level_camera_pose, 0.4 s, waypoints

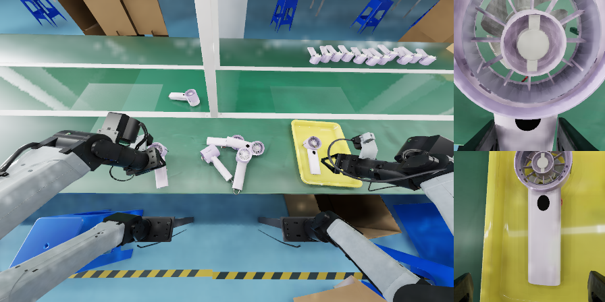R 407 436 173, -16 83 53, 98 20 -2, 76. L -255 462 164, 11 98 19, 94 -16 29, 41. Camera 550, 2 90 44, 100 -2 0
R602609293484583553598520498076 L436615291511598519594484529041

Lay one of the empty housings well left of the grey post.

R598608294485582555598517502091 L421618296505599516599493511000
